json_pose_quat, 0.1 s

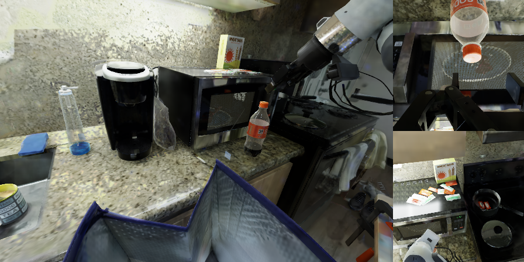R 539 7 271, 61 -13 -78, 21 98 1, 60. Camera 338 583 365, 61 -66 -43, -71 -70 7
{"arm": {"position": [0.539, 0.007, 0.271], "rotation": [0.328, 0.102, 0.938, -0.031], "gripper": 0.060}}

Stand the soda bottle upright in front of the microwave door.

{"arm": {"position": [0.524, 0.005, 0.275], "rotation": [0.323, 0.100, 0.940, -0.034]}}
